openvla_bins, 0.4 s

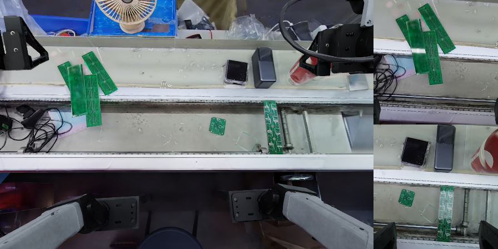R 258 -121 352, -8 -14 99, 100 -7 7, 73. L -288 -112 304, -4 -15 99, 100 -6 3, 98. Camera 684, 3 -30 -95

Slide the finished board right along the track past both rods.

131 143 165 129 129 132 187 128 128 128 128 128 128 255
